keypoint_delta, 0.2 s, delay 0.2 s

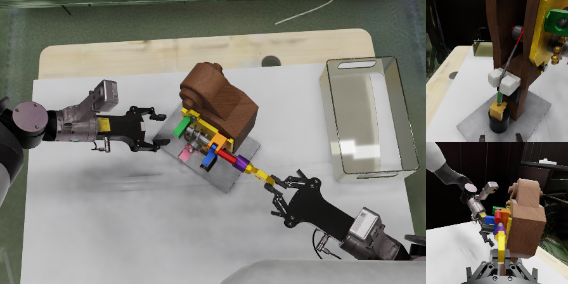R 99 732 176, -83 1 56, 55 -13 82, 9. L -109 888 329, 86 48 15, 18 -2 -98, 48. Camera 964, 0 95 32, 100 0 0

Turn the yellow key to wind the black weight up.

R500500500505488507494508491 L500500500499501504500500495
